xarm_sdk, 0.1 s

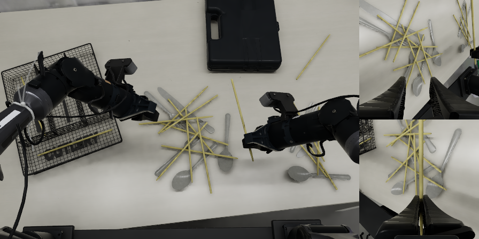R 219 -180 134, 8 57 -82, 20 -81 -55, 4. L 279 53 167, -2 -62 -79, -33 -74 59, 31. Camera -2 0 849, 37 -3 -93, -3 -100 2
right.set_servo_cartesian([219.5, -179.5, 134.0, -146.4, -10.0, 7.0])
right.set_gripper_position(32)
left.set_servo_cartesian([279.4, 53.1, 167.2, 143.3, -11.0, -16.1])
left.set_gripper_position(265)

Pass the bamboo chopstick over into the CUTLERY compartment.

right.set_servo_cartesian([226.7, -138.0, 131.3, -139.3, -8.0, 1.0])
right.set_gripper_position(0)
left.set_servo_cartesian([287.7, 12.3, 166.1, 135.0, -6.2, -7.3])
left.set_gripper_position(270)
